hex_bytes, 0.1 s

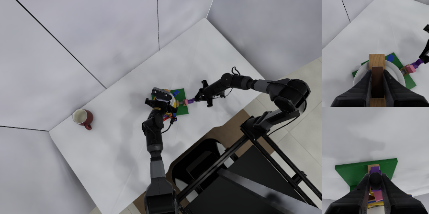R 203 942 236, -50 85 -18, 14 -12 -98, 16. L 17 811 207, 22 71 67, 95 0 -31, 16. Camera 1022, 0 98 20, 100 0 0

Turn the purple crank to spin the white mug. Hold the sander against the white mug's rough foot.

80B7D67F9809809809E81800800800800800800FFF
